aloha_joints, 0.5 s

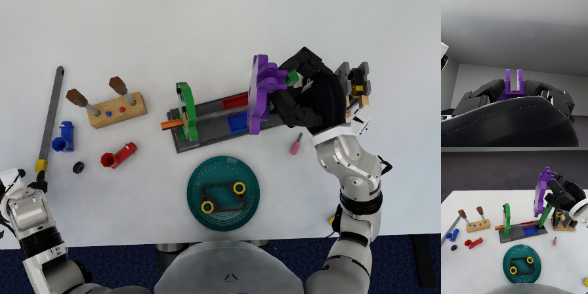R joints -30 -38 0 -24 86 37 -34, 317 -75 335, 8 84 54, 99 -14 7, 26, tips -12 65 124, -13 100 122, -48 41 56. L joints 0 48 16 16 -19 61 29, 232 452 39, 60 -5 -80, 8 100 0, 35, tips 10 55 124, 11 98 132, 47 35 55. Camera 155 15 692, 20 -1 -98, -3 -100 1
[0.002, 0.833, 0.284, 0.282, -0.336, 1.063, 0.511, 0.37, 0.010, 0.055, 0.124, 0.011, 0.098, 0.132, 0.047, 0.035, 0.055, -0.525, -0.662, -0.001, -0.417, 1.507, 0.653, -0.598, 0.28, -0.012, 0.065, 0.124, -0.013, 0.100, 0.122, -0.048, 0.041, 0.056]

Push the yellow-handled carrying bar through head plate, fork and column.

[0.002, 0.833, 0.284, 0.282, -0.336, 1.063, 0.511, 0.44, 0.010, 0.055, 0.124, 0.011, 0.098, 0.131, 0.047, 0.035, 0.055, -0.461, -0.687, 0.075, -0.535, 1.774, 0.582, -0.571, 0.02, -0.012, 0.065, 0.124, -0.013, 0.100, 0.122, -0.048, 0.041, 0.056]
